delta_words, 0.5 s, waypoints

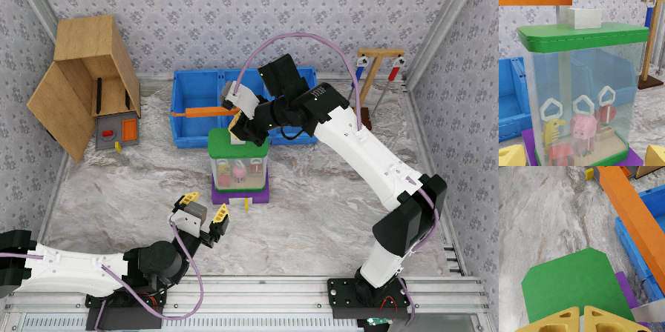R -36 640 461, -73 66 20, 29 4 96, 1. L -93 739 321, 43 0 90, 90 -1 -43, 64. Camera 943, 0 87 49, 100 0 0

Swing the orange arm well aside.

R left 36 up 11 away 14 cw 20 tipright 4 close 1 L near 1 tipaway 0 open 1
